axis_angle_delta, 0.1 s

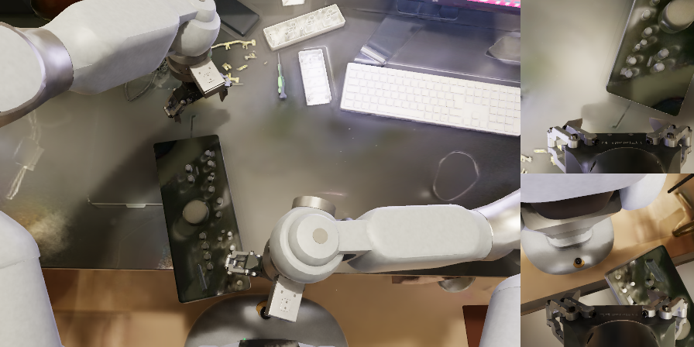R 191 21 133, -9 25 -96, 26 94 22, 102. L 546 146 113, -4 5 -100, -53 84 6, 102. Camera 144 4 962, 29 1 -96, 1 -100 -1

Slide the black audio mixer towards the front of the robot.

right position: -0.5 2.0 -0.2; rotation: -0.59 -0.23 0.77 1.2
left position: 0.1 0.0 0.1; rotation: -0.07 -0.99 -0.15 0.2
